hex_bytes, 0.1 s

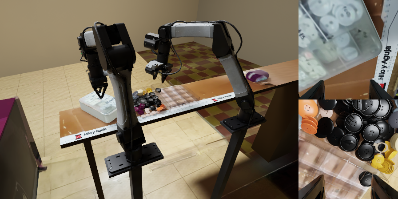R 50 438 866, -14 99 -6, -80 -7 59, 49. L -227 441 729, 0 100 -2, 43 -2 -90, 47. Camera 578, 0 55 84, 100 0 0

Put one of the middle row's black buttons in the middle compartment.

86C83B84680A7E47A182E8008008007F980C7FE822
